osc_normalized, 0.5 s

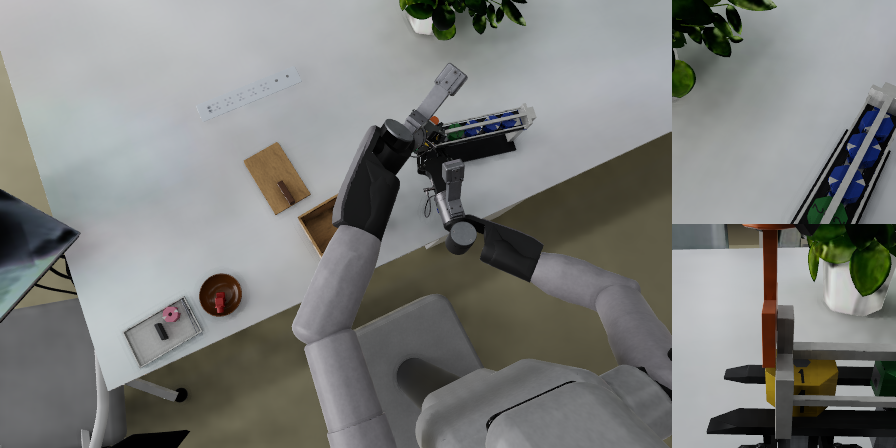R 580 -224 84, 97 -19 -16, -19 -98 0, 25. L 588 -210 217, 28 -65 -71, -92 -40 0, 23. Camera 283 172 1120, 20 -9 -98, -41 -91 0

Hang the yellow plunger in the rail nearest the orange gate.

[-0.018, -0.068, 0.001, 0.000, 0.000, 0.000, 0.67, -0.001, 0.000, -0.058, 0.000, 0.000, 0.000, 0.76]
